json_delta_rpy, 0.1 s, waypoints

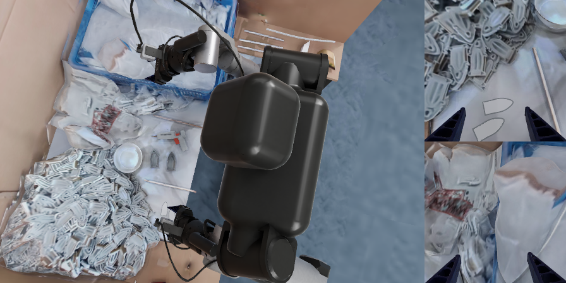R 413 -253 252, 76 11 -63, 14 -99 -1, 63. L 250 220 124, 73 -13 -67, -13 -99 5, 58. Camera 108 105 1252, 4 -16 -99, -98 -22 0

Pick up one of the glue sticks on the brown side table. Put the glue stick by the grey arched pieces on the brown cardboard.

{"right": {"position": {"x": -81.2, "y": -105.2, "z": -19.8}, "rotation": {"roll": -1.3, "pitch": 4.6, "yaw": -2.1}, "grip": 0.58}, "left": {"position": {"x": 48.6, "y": -31.1, "z": -2.7}, "rotation": {"roll": -3.6, "pitch": 15.7, "yaw": 3.1}, "grip": 0.21}}
